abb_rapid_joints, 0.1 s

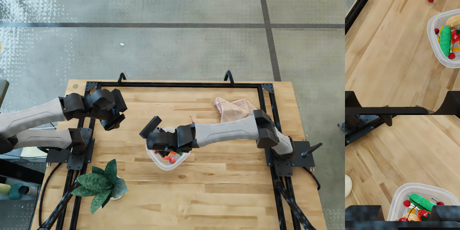R joints 2 129 115 -45 20 36, -19 78 130, 29 53 -80, 82 -56 -8, 19. L joints 30 53 43 -50 0 0, 90 280 140, 23 -45 -86, -89 -45 0, 45. Camera -279 6 1035, 42 2 -91, 3 -100 -1
T_ROB_R: MoveAbsJ [2.0,128.6,115.2,-44.5,19.6,35.7], vmax, fine, tool0;
T_ROB_R: g_MoveTo 19.0;
T_ROB_L: MoveAbsJ [29.9,53.5,43.4,-49.8,-0.1,-0.1], vmax, fine, tool0;
T_ROB_L: g_MoveTo 44.8;

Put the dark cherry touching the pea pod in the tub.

T_ROB_R: MoveAbsJ [1.4,141.0,124.1,-48.7,23.4,42.0], vmax, fine, tool0;
T_ROB_R: g_MoveTo 0.0;
T_ROB_L: g_MoveTo 44.7;
